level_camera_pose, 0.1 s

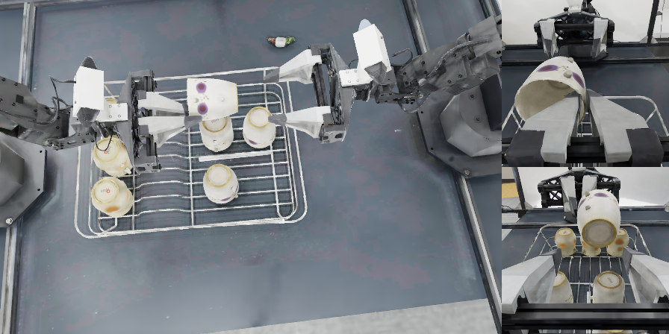R 25 580 313, -99 3 -10, -10 0 99, 62. L -95 582 281, 99 7 12, 12 2 -99, 4. Camera 794, -1 94 33, 100 2 0
R506645328401503490490500599062 L476646320599507512512502401004

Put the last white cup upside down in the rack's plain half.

R504644329401501490490500599062 L479644320599502511511501401000
